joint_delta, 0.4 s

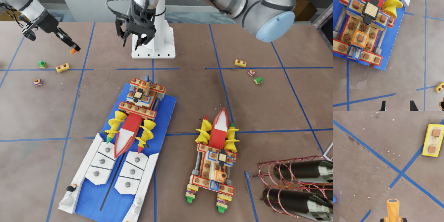R joints 10 -121 124 -25 96 139, 171 -378 135, 3 42 -91, -79 -54 -28, 32. L joints -23 -141 -109 -87 -110 -80, 308 -86 269, 0 -39 -92, -1 -92 39, 43. Camera 795 8 705, -42 7 -91, 6 100 5

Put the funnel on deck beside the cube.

R592605443597597032468 L500500498501499500501
